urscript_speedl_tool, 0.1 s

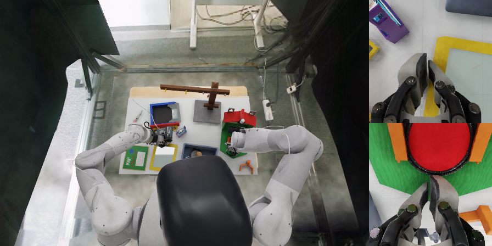R 271 1222 337, 1 100 9, 99 1 -15, 0. L -96 1221 392, 72 69 2, 1 2 -100, 0. Camera 1239, -1 92 39, 100 1 0

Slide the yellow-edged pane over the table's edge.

speedl(in_tool([0.000, 0.000, 0.000, 0.00, 0.00, 0.00]), a=5) # right
rq_move(255) # right
speedl(in_tool([-0.006, 0.065, -0.002, 0.00, 0.00, 0.00]), a=5) # left
rq_move(255) # left
